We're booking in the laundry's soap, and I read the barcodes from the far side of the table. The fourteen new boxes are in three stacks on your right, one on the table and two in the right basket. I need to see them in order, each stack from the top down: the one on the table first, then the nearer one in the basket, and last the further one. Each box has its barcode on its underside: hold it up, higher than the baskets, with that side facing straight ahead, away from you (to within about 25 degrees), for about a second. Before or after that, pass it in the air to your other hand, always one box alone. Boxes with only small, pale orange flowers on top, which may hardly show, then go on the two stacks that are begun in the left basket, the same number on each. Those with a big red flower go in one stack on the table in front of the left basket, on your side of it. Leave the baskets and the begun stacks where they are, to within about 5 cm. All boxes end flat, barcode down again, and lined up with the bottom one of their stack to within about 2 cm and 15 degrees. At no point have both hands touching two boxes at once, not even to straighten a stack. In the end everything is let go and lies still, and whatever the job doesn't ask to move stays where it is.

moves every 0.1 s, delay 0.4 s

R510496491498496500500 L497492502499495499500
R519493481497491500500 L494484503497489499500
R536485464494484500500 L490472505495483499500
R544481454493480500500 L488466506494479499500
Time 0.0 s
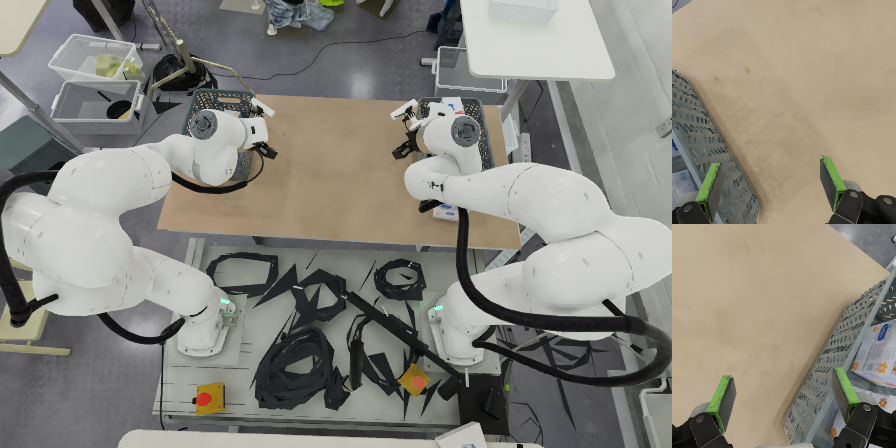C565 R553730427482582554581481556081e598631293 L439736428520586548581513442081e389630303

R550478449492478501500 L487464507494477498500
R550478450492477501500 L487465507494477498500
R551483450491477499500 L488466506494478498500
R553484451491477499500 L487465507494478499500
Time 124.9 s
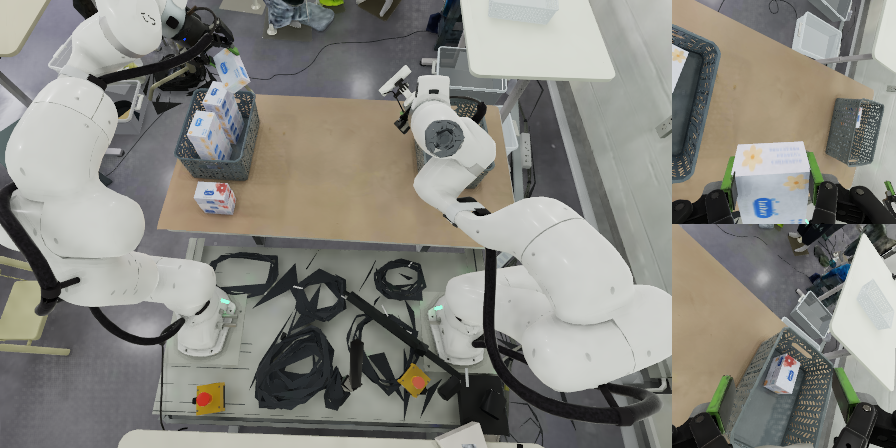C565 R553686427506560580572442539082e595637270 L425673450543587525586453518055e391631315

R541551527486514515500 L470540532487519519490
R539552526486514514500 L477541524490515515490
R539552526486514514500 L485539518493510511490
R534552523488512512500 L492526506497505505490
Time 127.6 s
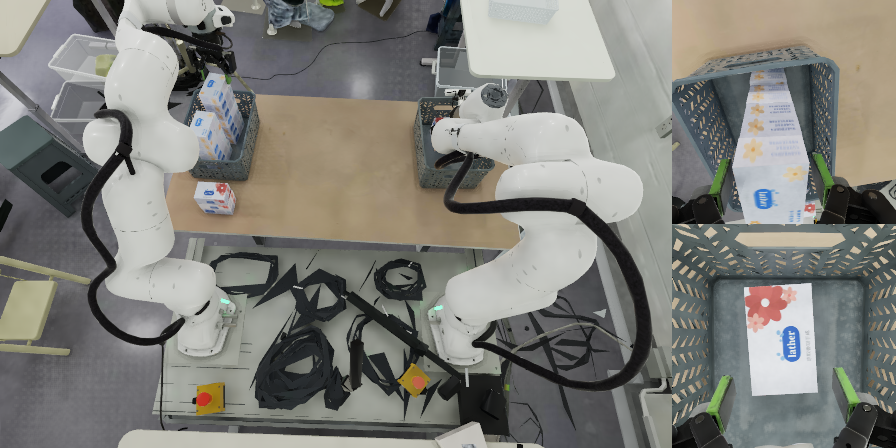C565 R594752451498592539600500506082e595634327 L403711472497599483598500478072e397652366

hold
hold
hold
hold
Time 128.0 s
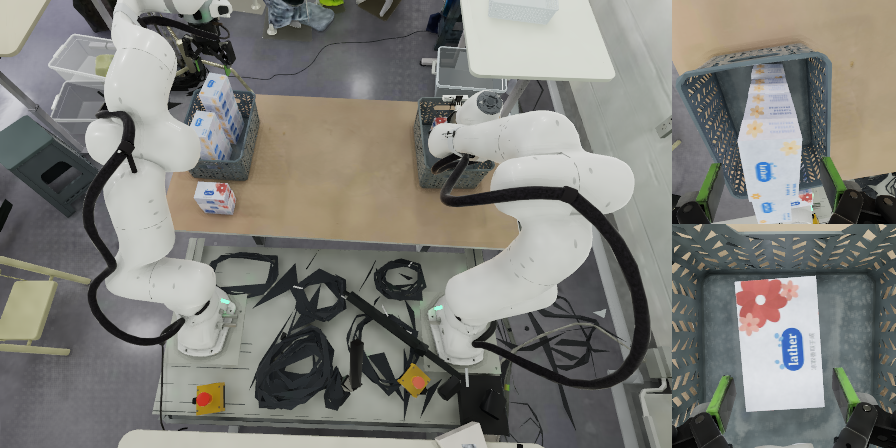C565 R594758451498592539600500505082e594635331 L403705472497599483598500478081e397654367

hold
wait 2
R500500500500500500460 L506492493502496496500
R500499500500500500460 L511483486505493492500
R500499500500500500460 L515475477508491490500
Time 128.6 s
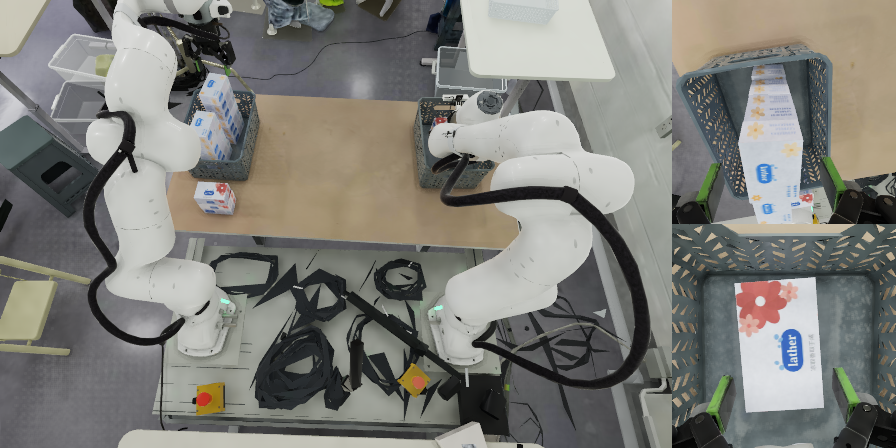C565 R594757451498592539600500505082e594635331 L403706473497599483598500478081e397653367

R500499500500500500460 L516474474508490489500
R500485500500500500460 L520478475508489488500
R500473499500500500460 L518479477508489488500
R497447498501499499460 L517477476508489489500
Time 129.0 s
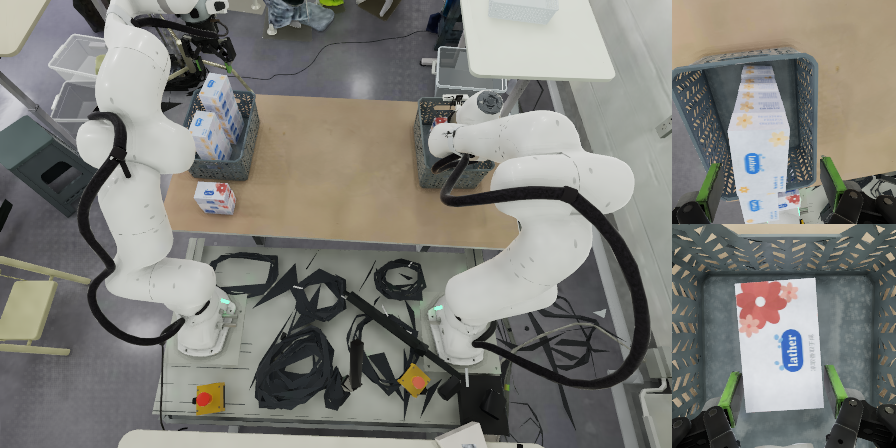C565 R594757451498592539600500505069e594635331 L405703471503599486598495483081e396650363

R494435495501498497460 L518476476508489489500
R482430490505496494490 L518476477508489488500
R472435487507493492490 L518478476508489488500
R460444482511490489490 L518477476508489489500
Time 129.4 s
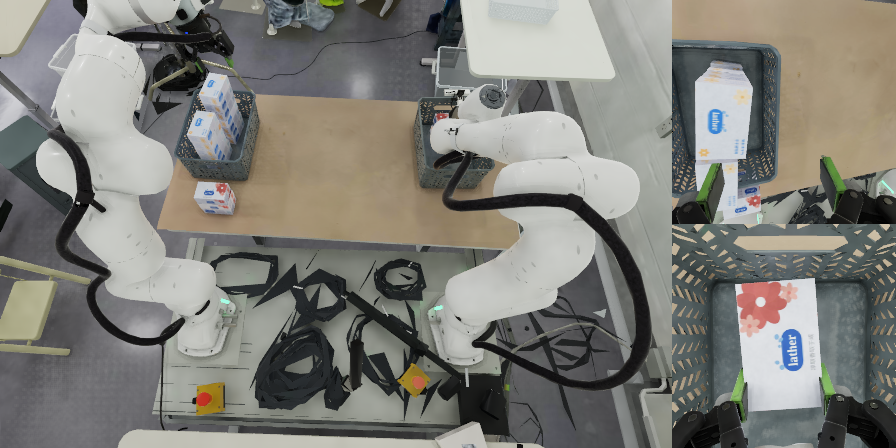C565 R594750452498592540600500506055e595633326 L413690460523597501597477498081e393636341

R457449479513489487490 L518477476508489489500
R453451477515488486490 L518477476508489488500
R453453477515488486490 L517477476508489488500
R454452479515488486490 L518476476508489489500
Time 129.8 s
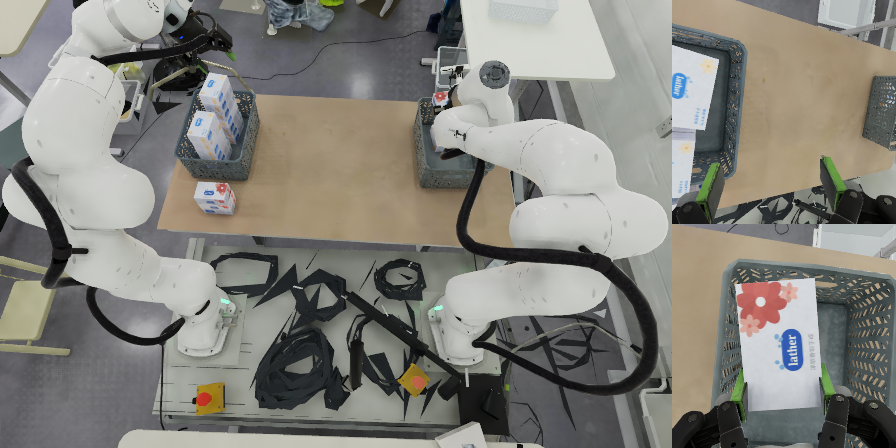C565 R585722449502588547598490515055e596630307 L420679451538591517591461510081e391631321

R453452479515487486490 L519476477507489489500
R453452478515487486490 L518477477507489489500
R453451478515488486490 L517478477508489488500
R452452479515488486490 L517477476509489488500
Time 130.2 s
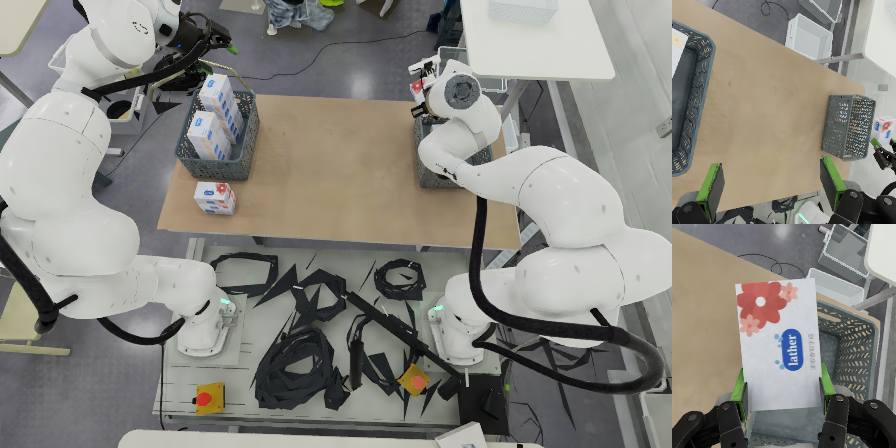C565 R567704441507577563591469527055e594631291 L426669443547582532582446517081e390630304

R452450480515488486490 L517477476508489489500
R452451480515487486490 L517477477507489489500
R452451480515487486490 L517476477508489489500
R452450480515487487490 L516477477508489489500
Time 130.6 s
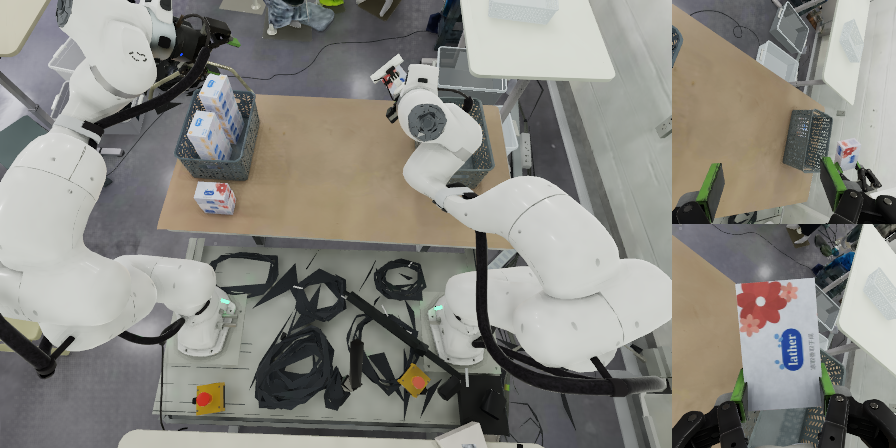C565 R543681431507558581573442536055e592635276 L435656433555567550566429523081e389635284

R452450480515487487490 L516478476508489489500
R452450480515487486490 L516477477508489488500
R451450480515487486490 L515477478508488488500
R453452481514487487490 L516478478507488489500
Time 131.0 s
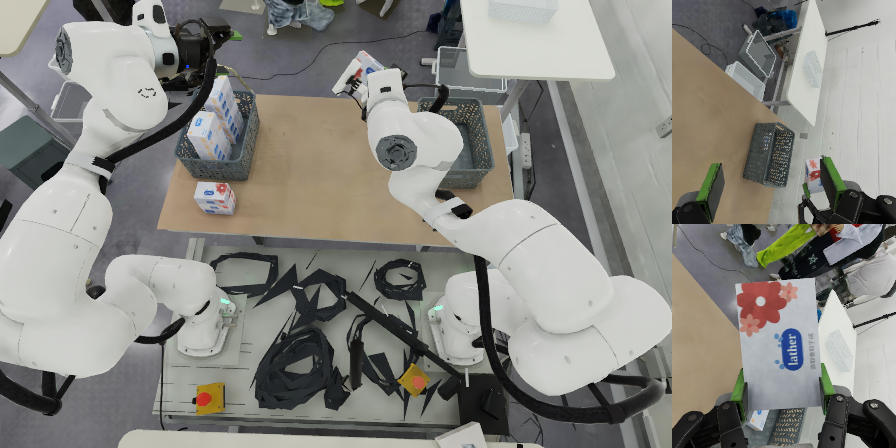C565 R525664424501541591554423535055e589638269 L441646425556553563552418523081e389640270

R455455482514488488490 L517478479507488490500
R467467488510491492490 L522482484507490491500
R478477492507494495490e499497507 L526485488506491491500e519512490
R491489497503497497490 L529493497504494494500
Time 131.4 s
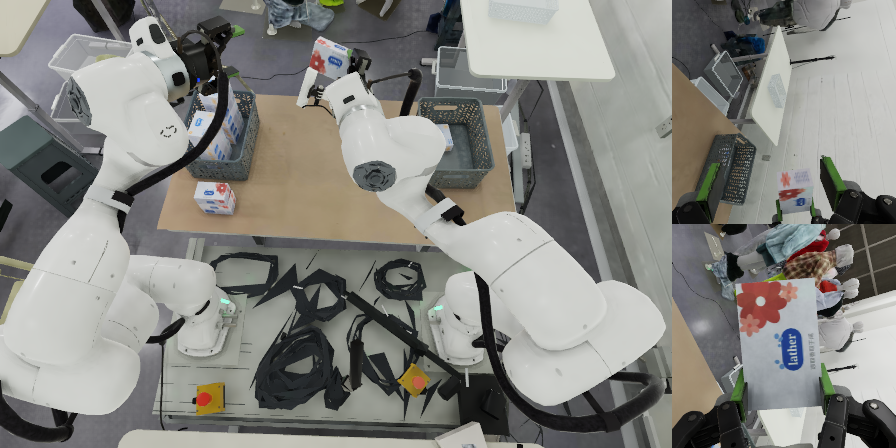C565 R501641414487520597527406523055e587639267 L449633414552533578531407519081e392650257

R497495499 L529497502503495496500
R502499500 L528502508501497498500
R501498499 L528504510
R501498499 L525504510
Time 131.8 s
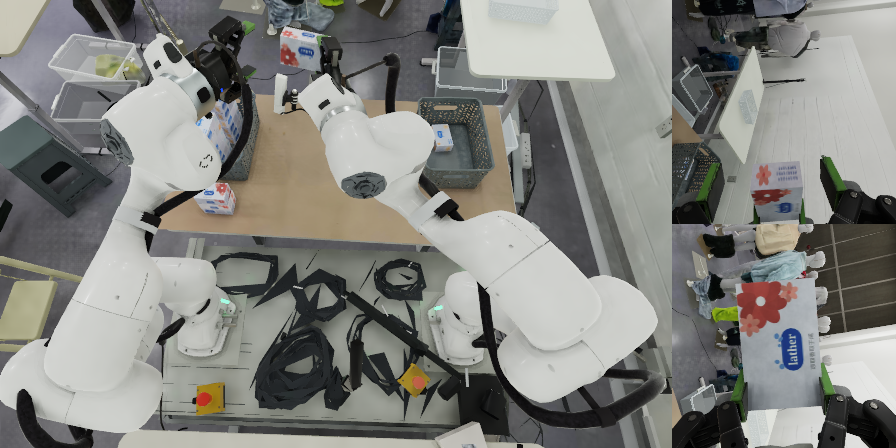C565 R489630409478511597514402514055e585639268 L457626408546521586517402515081e398656251

R501498499 L521503509
R501498499 L511502505
L503501501
L498501499
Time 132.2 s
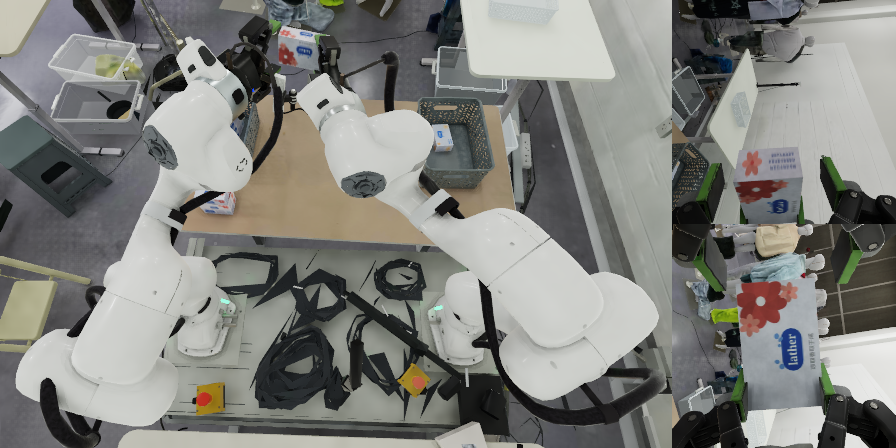C565 R488629409477510597513402513055e585638269 L471626410543518589513402513081e406654254

L498501499
L498501499
L499501499
hold
